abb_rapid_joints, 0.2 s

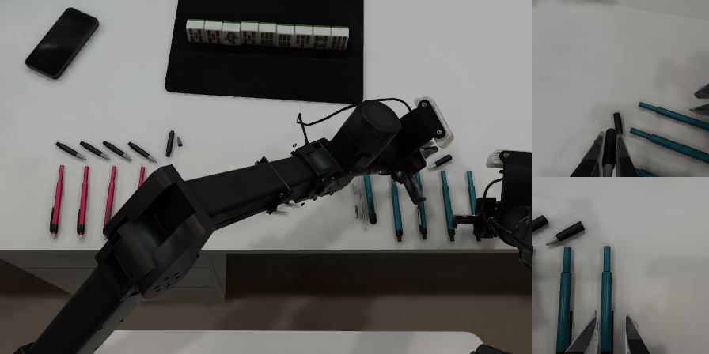R joints -17 69 29 -17 -10 -15, 272 -360 46, 55 -1 -83, -1 -100 0, 23. L joints -54 139 104 5 12 9, 357 -256 81, 31 -82 -48, -94 -35 0, 10. Camera 0 1 850, 37 0 -93, 0 -100 0
T_ROB_R: MoveAbsJ [-17.3,68.7,28.5,-17.1,-9.6,-14.6], vmax, fine, tool0;
T_ROB_R: g_MoveTo 22.7;
T_ROB_L: MoveAbsJ [-54.4,139.3,104.3,5.4,12.4,9.1], vmax, fine, tool0;
T_ROB_L: g_MoveTo 9.9;

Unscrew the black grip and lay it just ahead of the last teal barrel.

T_ROB_R: MoveAbsJ [-21.5,65.4,35.2,-35.1,-9.7,-19.9], vmax, fine, tool0;
T_ROB_R: g_MoveTo 23.5;
T_ROB_L: MoveAbsJ [-56.8,146.9,113.8,6.7,5.5,5.2], vmax, fine, tool0;
T_ROB_L: g_MoveTo 0.0;
